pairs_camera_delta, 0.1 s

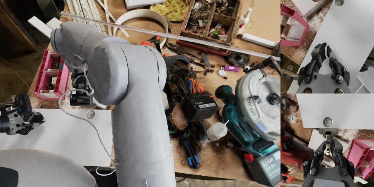R -203 8 737, 0 67 74, -100 1 -1, 16. L -380 107 719, 60 3 80, 45 81 -37, 0. Camera 746, 0 -41 -91

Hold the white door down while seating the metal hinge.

R: position x=+1 y=+2 z=+1 rotation rx=-0.2 ry=+0.2 rz=-0.2 grip=-16
